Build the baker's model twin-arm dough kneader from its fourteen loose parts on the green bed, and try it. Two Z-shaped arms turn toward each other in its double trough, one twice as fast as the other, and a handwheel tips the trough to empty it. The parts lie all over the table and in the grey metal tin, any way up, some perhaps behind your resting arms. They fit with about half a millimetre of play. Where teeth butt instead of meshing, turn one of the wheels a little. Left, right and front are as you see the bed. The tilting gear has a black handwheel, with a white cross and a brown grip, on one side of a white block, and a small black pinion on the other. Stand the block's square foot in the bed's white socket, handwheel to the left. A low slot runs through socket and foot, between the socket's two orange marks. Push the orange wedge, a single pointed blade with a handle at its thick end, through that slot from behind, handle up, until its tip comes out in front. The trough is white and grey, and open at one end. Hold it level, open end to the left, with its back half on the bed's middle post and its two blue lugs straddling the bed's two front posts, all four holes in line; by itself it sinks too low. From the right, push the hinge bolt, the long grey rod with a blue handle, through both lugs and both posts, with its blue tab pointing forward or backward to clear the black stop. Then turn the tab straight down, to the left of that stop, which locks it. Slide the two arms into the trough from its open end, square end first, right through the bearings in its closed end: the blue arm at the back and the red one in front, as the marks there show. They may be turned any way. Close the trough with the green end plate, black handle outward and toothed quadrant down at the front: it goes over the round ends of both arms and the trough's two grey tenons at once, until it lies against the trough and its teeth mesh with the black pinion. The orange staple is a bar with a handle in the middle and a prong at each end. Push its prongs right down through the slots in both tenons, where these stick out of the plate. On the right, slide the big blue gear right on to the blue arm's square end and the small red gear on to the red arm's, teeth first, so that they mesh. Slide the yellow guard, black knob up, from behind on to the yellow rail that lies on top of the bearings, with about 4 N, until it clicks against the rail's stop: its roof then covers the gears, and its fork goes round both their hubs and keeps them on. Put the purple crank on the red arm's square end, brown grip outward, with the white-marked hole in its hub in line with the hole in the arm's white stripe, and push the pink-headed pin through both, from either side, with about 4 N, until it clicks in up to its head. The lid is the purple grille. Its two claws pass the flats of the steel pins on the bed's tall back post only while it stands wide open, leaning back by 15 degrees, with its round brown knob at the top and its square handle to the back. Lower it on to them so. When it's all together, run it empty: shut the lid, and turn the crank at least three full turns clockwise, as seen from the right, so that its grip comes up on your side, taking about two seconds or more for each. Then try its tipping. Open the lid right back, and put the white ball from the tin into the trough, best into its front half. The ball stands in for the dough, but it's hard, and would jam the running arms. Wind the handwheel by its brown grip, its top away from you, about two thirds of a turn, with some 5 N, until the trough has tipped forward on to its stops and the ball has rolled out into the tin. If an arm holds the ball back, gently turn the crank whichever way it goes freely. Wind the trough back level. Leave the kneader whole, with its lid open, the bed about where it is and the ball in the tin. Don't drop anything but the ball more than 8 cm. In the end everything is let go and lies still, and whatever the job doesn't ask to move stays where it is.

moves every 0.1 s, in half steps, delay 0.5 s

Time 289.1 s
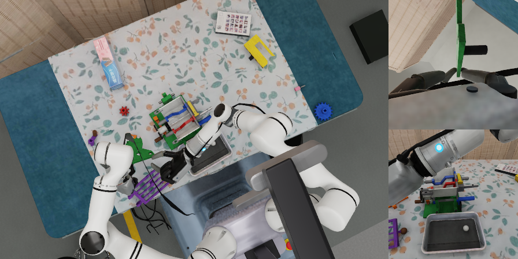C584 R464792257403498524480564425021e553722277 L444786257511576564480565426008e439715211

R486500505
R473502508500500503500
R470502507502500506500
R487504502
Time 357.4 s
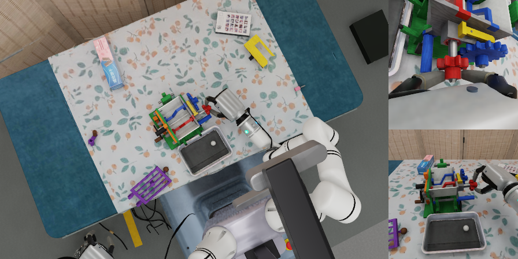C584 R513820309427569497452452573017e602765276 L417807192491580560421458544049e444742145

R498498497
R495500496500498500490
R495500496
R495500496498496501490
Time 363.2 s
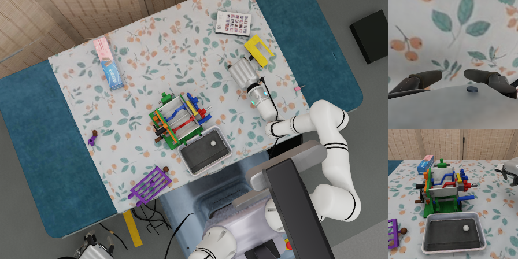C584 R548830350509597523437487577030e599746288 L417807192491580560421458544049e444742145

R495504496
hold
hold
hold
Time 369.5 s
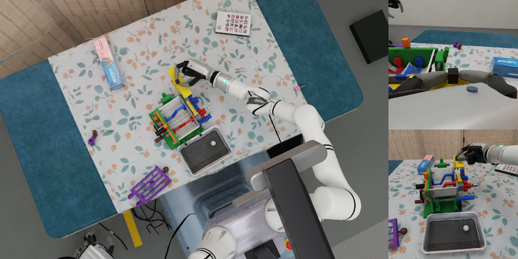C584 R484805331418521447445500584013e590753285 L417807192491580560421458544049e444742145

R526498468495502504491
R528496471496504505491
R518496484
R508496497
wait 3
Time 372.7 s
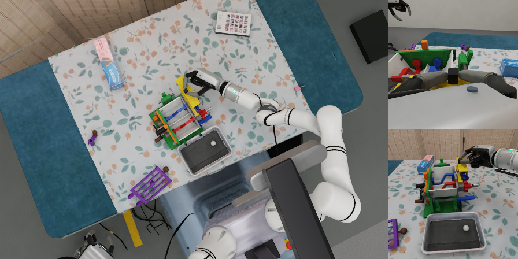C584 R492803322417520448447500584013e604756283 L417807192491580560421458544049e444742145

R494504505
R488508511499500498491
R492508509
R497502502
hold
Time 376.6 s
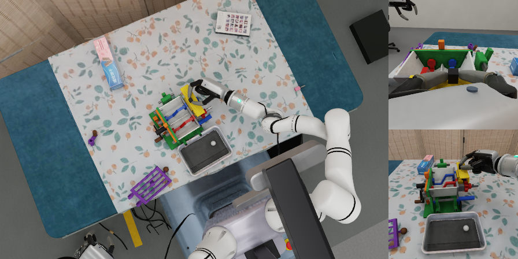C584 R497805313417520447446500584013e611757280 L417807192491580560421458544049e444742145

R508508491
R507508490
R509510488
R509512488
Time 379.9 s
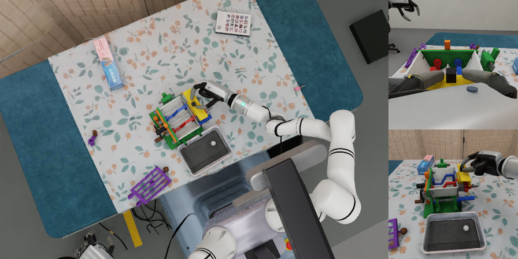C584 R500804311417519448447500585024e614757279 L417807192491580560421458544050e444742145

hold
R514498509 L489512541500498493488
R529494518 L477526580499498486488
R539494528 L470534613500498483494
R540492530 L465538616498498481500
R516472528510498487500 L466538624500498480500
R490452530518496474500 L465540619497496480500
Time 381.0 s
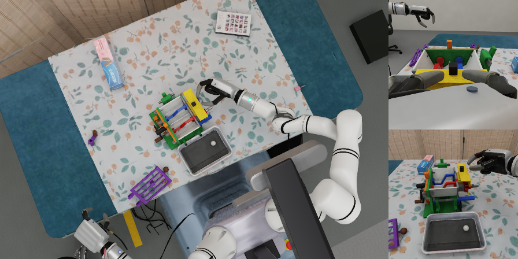C584 R507803315419526447446500584024e616750281 L409816217501581559414470542041e437741160

R419442496518492471500 L471542624497498480500
R416440495520492470500 L471540624499498478500
R412440493520492470500 L474536615500498480500
R412442493521492472500 L478536607498498481500
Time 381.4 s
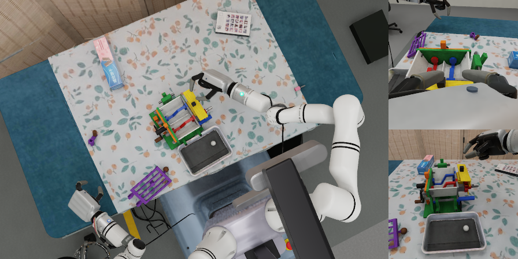C584 R497793316427544448443502582024e604729289 L402824241511581558410483541041e434741175

R407462483520492473500 L490522563499498488500
R401480472518494474500 L502508523
R436498471509494486500 L503504498
R472496483
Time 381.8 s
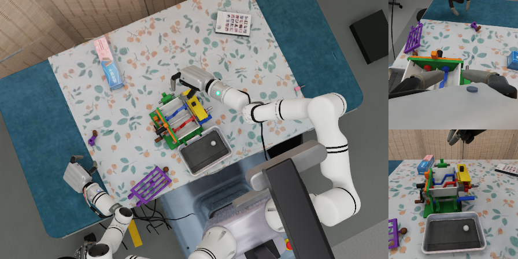C584 R481783315442565451439505579024e578706285 L395832265520580557408495539041e435744190

R502500506e495500494
Re494498492
hold
hold
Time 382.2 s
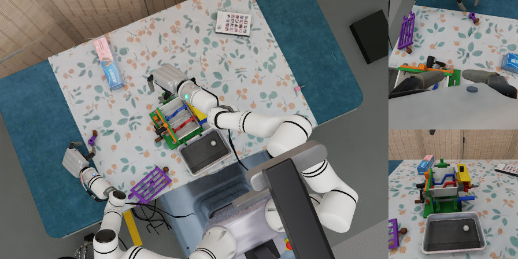C584 R464778311456579456436506576024e556695270 L394835273523579557408500538041e437746197

hold
hold
hold
hold
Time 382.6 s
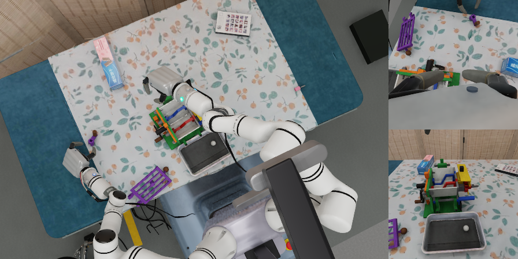C584 R464778311456579457436506576024e553695267 L394835273524579557408500538041e437746197

hold
hold
L503512508
L506520515
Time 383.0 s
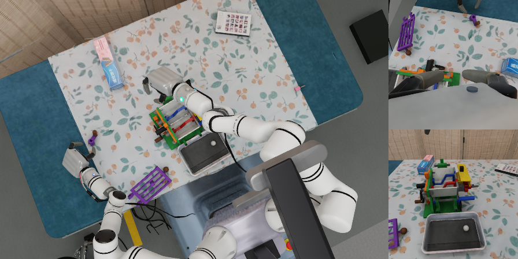C584 R464778312456579457436506577024e553695267 L394835273523579557407500538041e437746197

L513524520
L511516514
L508512511
L508512511
L510514513
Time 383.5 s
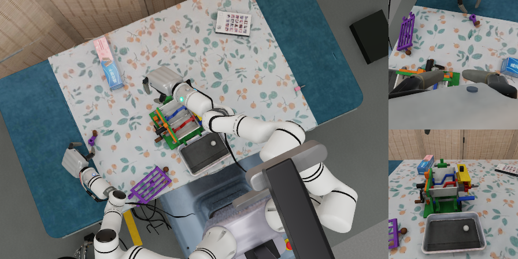C584 R464778311456579457436506577024e553695267 L393837274523579557407500538041e438748198

L510512513
L510512513
L510512513
L507508510
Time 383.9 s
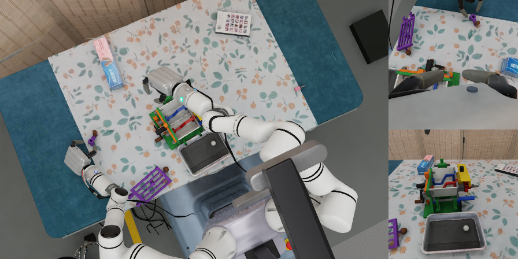C584 R464778311456579457436506577024e553695267 L394839276523579557407500538041e440751200

L506504505
L505502504502500499467
L505502504502500499467
L504500502500500500490
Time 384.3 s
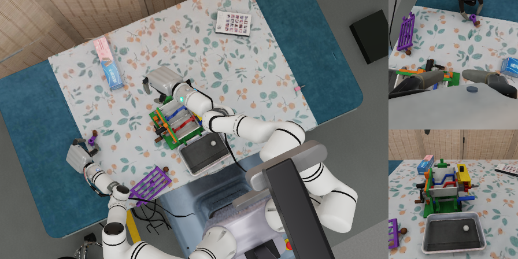C584 R464778311456579457436506577024e553695267 L395841277523579557407500537041e441753201

L501500502500500500490
L501500502500500500490
hold
hold
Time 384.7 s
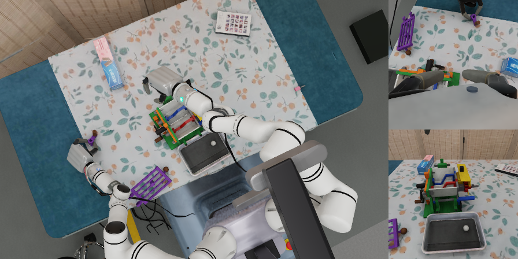C584 R464778311456579457436506577024e553695267 L395841278523579557407500538021e442754201

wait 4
R485524486 L500482500
R469546476 L500466500
R467564462 L493452500
R469562463 L492450499
R483538478 L531444514497510502490
R494512492 L566438528491518504490
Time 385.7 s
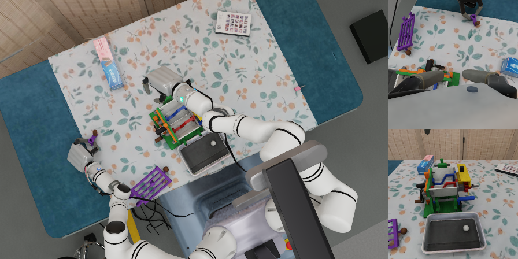C584 R463779311456579458436505577024e551697267 L397841278524579556408501538021e441752201

R498496504 L597426539488526507490
L606416540486528508490
L611412544486528508490
L612412546488528507490
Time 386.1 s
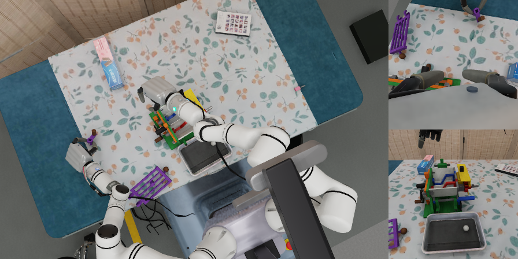C584 R458791304457579457435507576024e546703265 L398832278524580555408500540021e438743201

L612414546486528505490
L612412546486530508490
L604422542488526507490
L595432536490524503490
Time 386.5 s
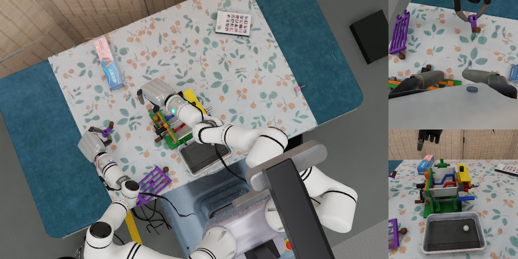C584 R458790305456579457436506576024e546704265 L421817287530587540418501558021e437727207

L550462520494512502490
L514484509
L496500498
hold
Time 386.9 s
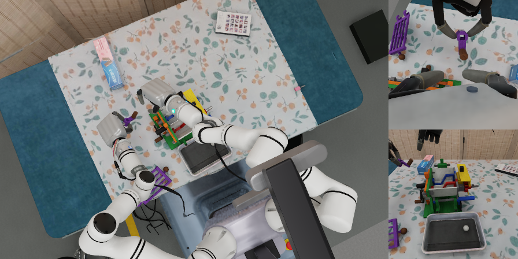C584 R458790305456579457436506576025e546704265 L444800295532592524432504573021e442711215

hold
hold
hold
hold
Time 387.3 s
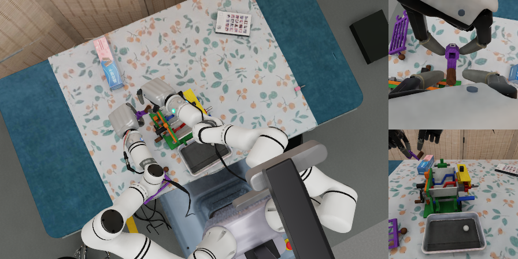C584 R458790305456579457436506576025e545704264 L450796298532592520436505577021e446704218

hold
R494514492500504497500
R490524487499506496500
R487528480
R493518488
R496514491
R494514492
R493516490
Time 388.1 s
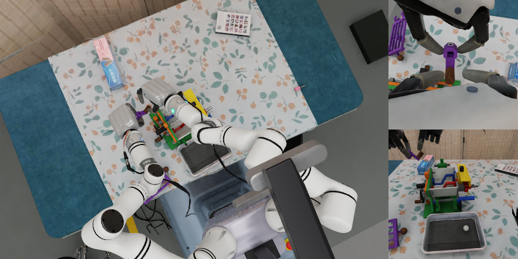C584 R457792304456579458438507578025e544705263 L450796298532593520436505577021e446704218

R493514490
R494514492499500498500
R494514492
R497512492
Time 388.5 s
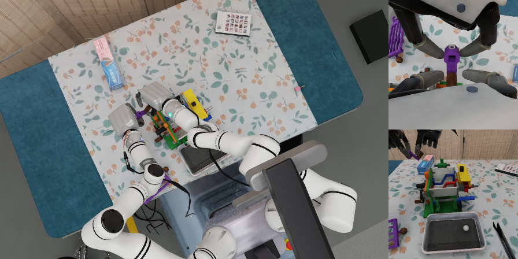C584 R455795302456579458438507578025e541708260 L450796298532593520436505577021e446704218

R498508494
R499504496
R500502497502500499472
R500502497502500499472
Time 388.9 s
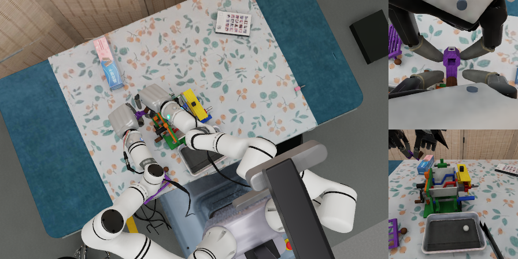C584 R454797302456579458439508579025e540710259 L450796298532593520436505577021e446704218

R502504499502500499491
R502502499500498500491
R500502500500498500491
hold
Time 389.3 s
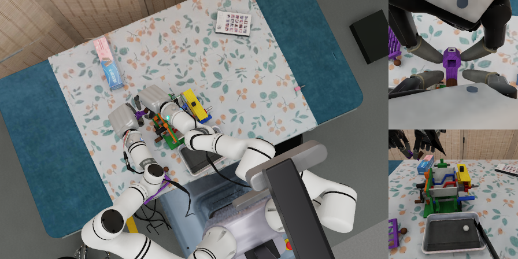C584 R454797301456579457439508579013e540711258 L450795298532593521436505577021e446704218

hold
hold
hold
L500500500500500500523
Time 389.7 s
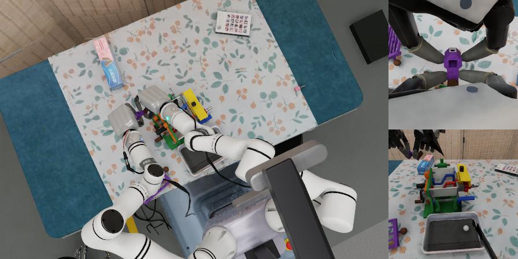C584 R454798301456579458438508578013e539711258 L450796298532593520436505576021e446704218

L500500500500500500523
L500500500500500500514
L500500500499500498505
hold
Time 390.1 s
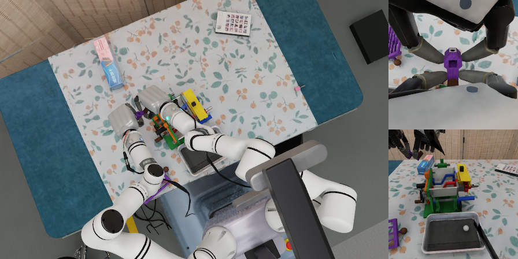C584 R454798301456579457438508578013e540711258 L450796298532593520436505576021e446704218

hold
hold
hold
hold
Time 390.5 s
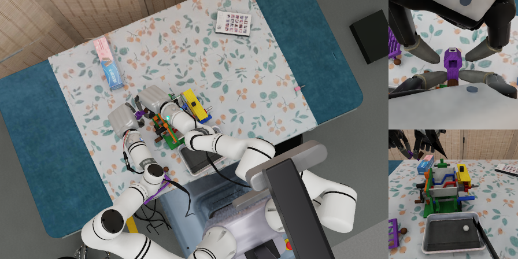C584 R454798301456579457438508578013e540711259 L450796298532593520436506577033e446704218

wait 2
L494478495
L484454489
L479442488
L480444487
L490466493
L498488497
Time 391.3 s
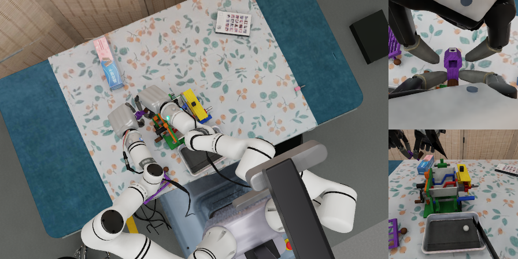C584 R454798301456579457438508578013e540711259 L450794297533593519436506577033e446702216

L503502498
hold
hold
hold
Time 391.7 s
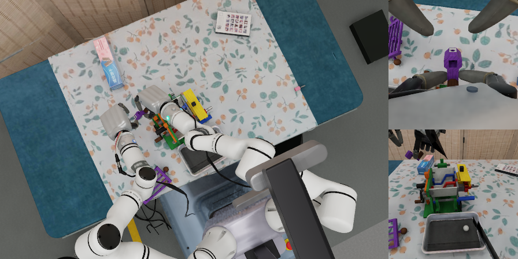C584 R454798301456579457438508578013e540711259 L446784295532593520436506576033e447695211

R523500540504508502491 L458500481502494506500
R545502579506516505491 L415498464504486512500
R567502612510522507491 L379496446505480516500
R571502617512520509491 L374494442505480516500
R580502615513520510491 L374494432503480518500
R586500613511520512491 L379492426503480518500
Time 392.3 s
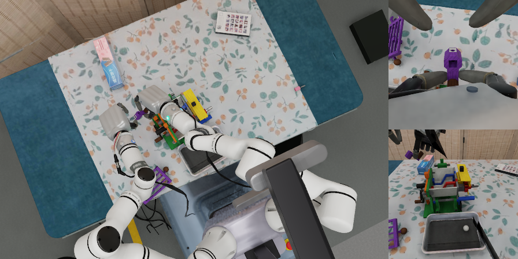C584 R456798305454579460441506580013e542712262 L441784293530593522434504575033e445694208

R595508599509516516491 L387490413504482519500
R601512591509512518491 L393490405506484518500
R607530562504506522491 L403500395506484518500
R606536540502502526491 L413508388504486519500
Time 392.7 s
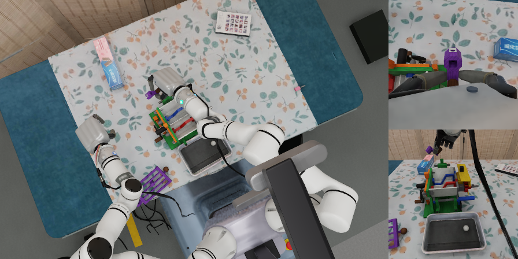C584 R468798325444578471451497587013e549714271 L420783284518594528426495567033e441695201

R602550503495494526491 L433522378505490516500
R597554479489490528491e612578528 L446528373506492515500
R589566445482486529491e608584514 L473534365508494514500
R587570429477486530491 L490534364508496514500
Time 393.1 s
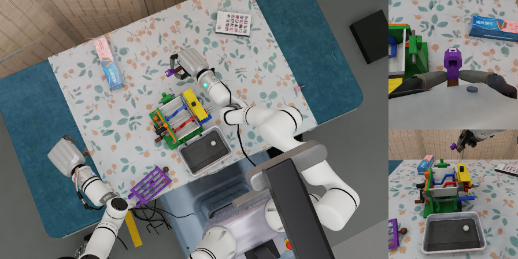C584 R489800343429568480460486591013e566723284 L397781263501594534419481556033e437697188

R577568409474482529491 L516542368509498508500
R573564397472482526491 L532546373512500506500
R563554397472482523491 L554556382512502503500
R556544405474484522491 L567560389513502500500
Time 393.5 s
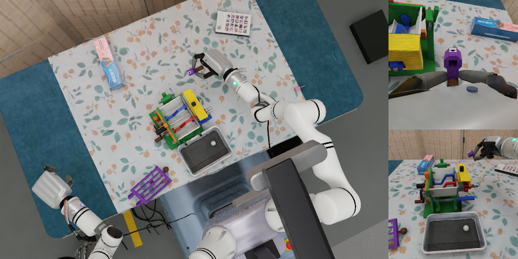C584 R505809339419551471458485590013e583736289 L388785241490592539419470550034e434704176

R532526446487490512491 L584560402516504498500
R510512480 L591554409518504497500
L597546422518506494500
L591538431516504495500
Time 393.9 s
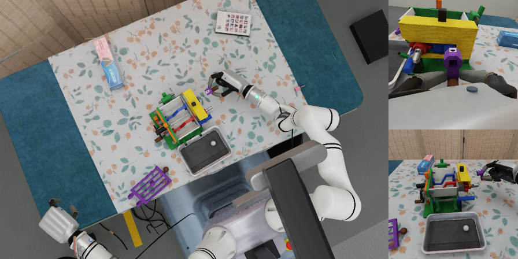C584 R519820320415525453450494586013e596750286 L393794216486588546420462547034e435717161

L554522462510502497500
L522508489
hold
hold
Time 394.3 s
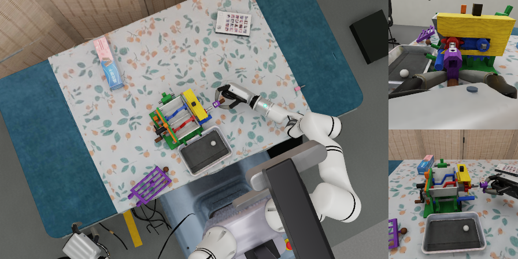C584 R523823313416517448447496584013e600756283 L412805196490581557421458545034e441734147

hold
R496502495
R491502492504500502491
R490500493
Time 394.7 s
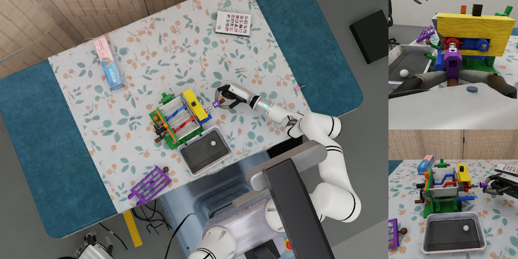C584 R523823313416517448447496584013e600757283 L416807193491580560421458544034e446740142

R492500496
R494500499
R492500496
R489498496
R490500493
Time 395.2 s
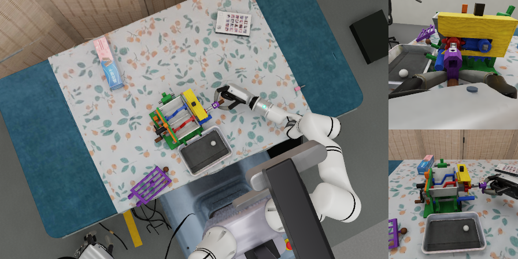C584 R521824312416518448446494584013e599757283 L417807193491579560421458544034e446740142

R491500494
R491500494
R488500494
R488500494
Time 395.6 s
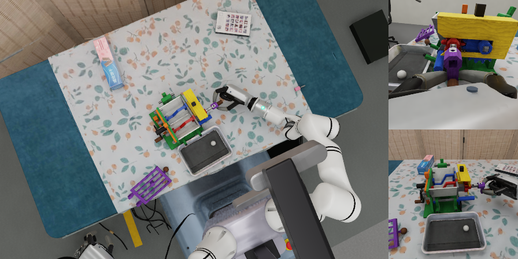C584 R520824312416518448447494584013e599758282 L417807193491579560421458544034e446740142

R490500493
R491500494
R490500493
R488500494
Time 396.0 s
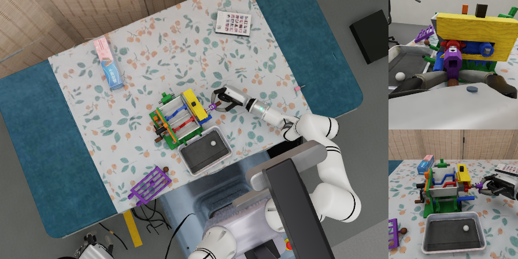C584 R518824311416518448447494584013e598758282 L417807193491579560421458544034e446740142

R488500494
R491500494
R491500494
R494500495
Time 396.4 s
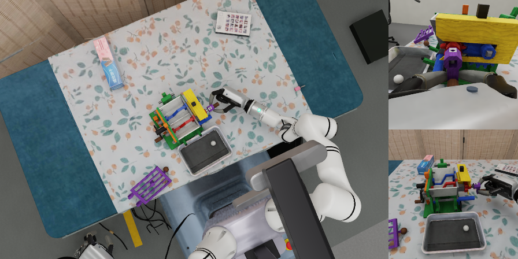C584 R517824309416518448447494584013e597758282 L417807193491579560421458544034e446740142

R496498498
hold
hold
hold
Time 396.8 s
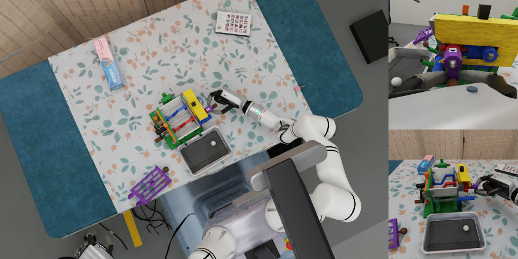C584 R515824308416518448447494584013e597758282 L417807193491579560421458544034e446740142

R499500498500498500538
R499500498500498500538
R499500498500500500526
R501500502500500500507
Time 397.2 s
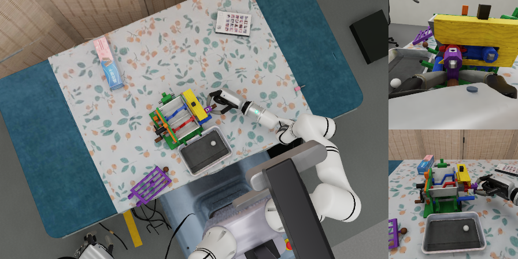C584 R515824308416517449447494585013e596758282 L417807193491579560421458544034e446740142

hold
hold
hold
hold
hold
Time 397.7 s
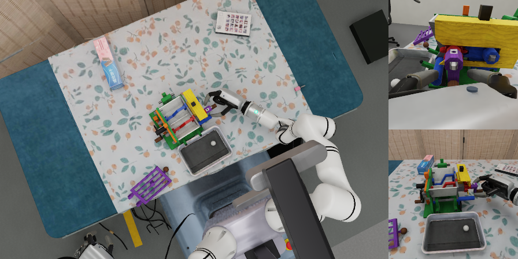C584 R514823308416517448446494584039e596758282 L417807193491579560421458544034e446740142

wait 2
R514498509
R529496518
R540492527
R539492525
R538498531514508492488
R538506537527514482488
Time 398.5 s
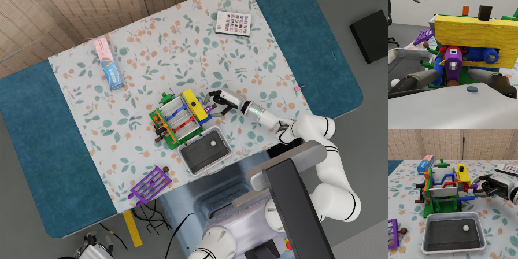C584 R515823308417517447446495584040e597758283 L417807193491579560421458544034e446740142

R544508545530518477494
R550510550534520475500
R568512557538524467500
R578516557538526461500
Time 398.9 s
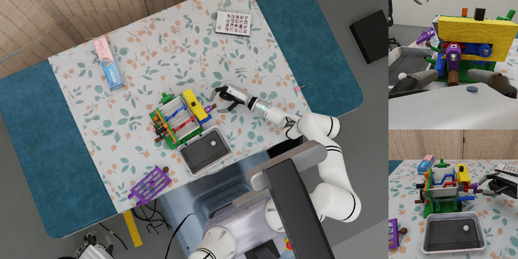C584 R522823313417522449447492584040e600756283 L417807193491579560421458544034e446740142

R589518555533526455500
R597520549531526452500
R606518540526524448500e524480505
R612520533522522446500e521482502
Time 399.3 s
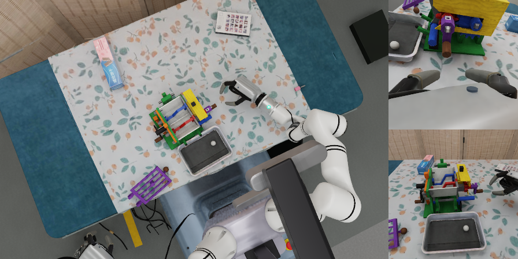C584 R533826322420551470454480587034e604753285 L417807193491579560421458544034e446740142

R618516524518520444500
R620516517515520441500
R622512503509518438500
R621506494506514438500
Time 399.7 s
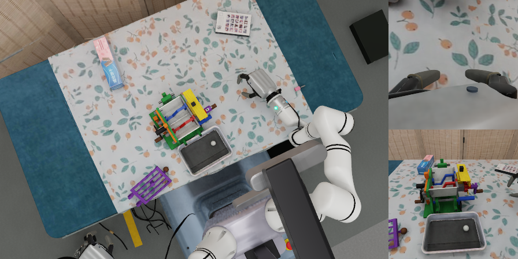C584 R552831332442582498460474588034e607749286 L417807193491579560421458544034e446740142

R613500487502512443500
R604498485499510448500
R588496484498508454500
R578496484497506460500
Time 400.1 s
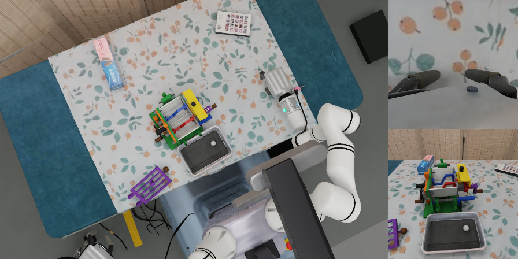C584 R577835336483598513461481590034e609745287 L417807193491579560421458544034e446740142

R542498489499504478500e503498500
R512498496
hold
hold
